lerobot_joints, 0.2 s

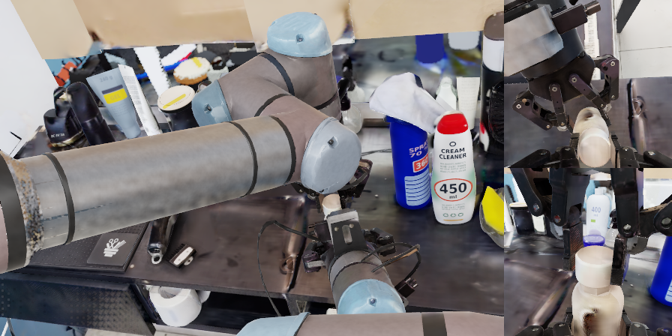R joints 117 -41 101 -210 -79 -186, 621 218 74, 66 56 -50, 64 -77 0, 47. L joints 71 -68 93 -114 -90 -34, 622 224 146, 0 -1 -100, -26 97 -1, 34. Camera 87 -176 844, 53 54 -66, 54 -81 -23
{"right_j1.pos": 116.8, "right_j2.pos": -41.2, "right_j3.pos": 101.3, "right_j4.pos": -210.2, "right_j5.pos": -78.8, "right_j6.pos": -185.6, "right_grip.pos": 54, "left_j1.pos": 70.5, "left_j2.pos": -68.4, "left_j3.pos": 92.8, "left_j4.pos": -114.1, "left_j5.pos": -90.3, "left_j6.pos": -34.1, "left_grip.pos": 39}

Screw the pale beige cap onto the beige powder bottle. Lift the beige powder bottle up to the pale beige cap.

{"right_j1.pos": 116.8, "right_j2.pos": -41.2, "right_j3.pos": 101.3, "right_j4.pos": -210.2, "right_j5.pos": -78.8, "right_j6.pos": -185.6, "right_grip.pos": 8, "left_j1.pos": 70.4, "left_j2.pos": -68.1, "left_j3.pos": 93.3, "left_j4.pos": -114.7, "left_j5.pos": -90.2, "left_j6.pos": -34.1, "left_grip.pos": 0}
